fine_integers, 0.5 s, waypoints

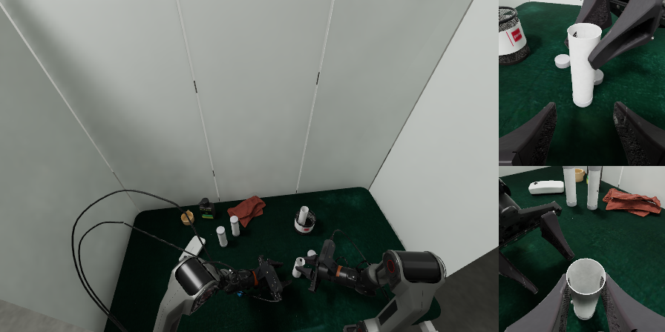R 240 -156 103, 49 74 -46, 84 -55 1, 31. L 224 -92 69, 24 -86 -45, -96 -28 1, 61. Camera -80 37 975, 70 -4 -71, -8 -100 -3
23985,-15631,10303,-20488,-11103,-12552,3105,22391,-9250,6894,17888,-13405,11002,6079

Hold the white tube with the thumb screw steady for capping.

23987,-15634,10306,-20490,-11101,-12550,0,22655,-9640,7138,17744,-13414,11099,6176
